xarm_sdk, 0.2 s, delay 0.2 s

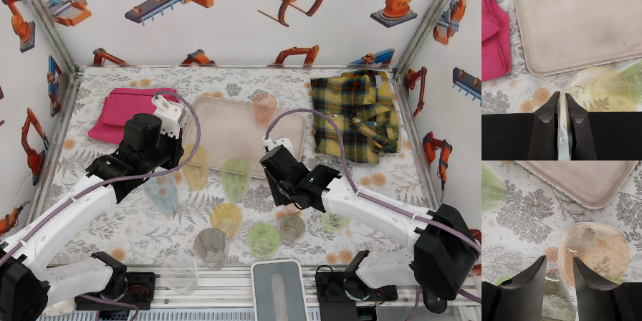R 226 -125 102, 55 12 -83, 33 -94 8, 30. L 302 143 190, 74 -35 -57, -40 -92 5, 6. Camera -166 -4 960, 49 -1 -87, 0 -100 1
right.set_servo_cartesian([226.0, -125.1, 101.8, 174.3, -33.6, 22.8])
right.set_gripper_position(264)
left.set_servo_cartesian([302.1, 142.9, 189.6, 174.9, -55.1, -19.3])
left.set_gripper_position(51)

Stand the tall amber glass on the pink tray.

right.set_servo_cartesian([232.7, -124.4, 88.6, 173.3, -35.1, 21.4])
right.set_gripper_position(226)
left.set_servo_cartesian([302.1, 142.9, 189.6, 174.8, -55.1, -19.2])
left.set_gripper_position(0)
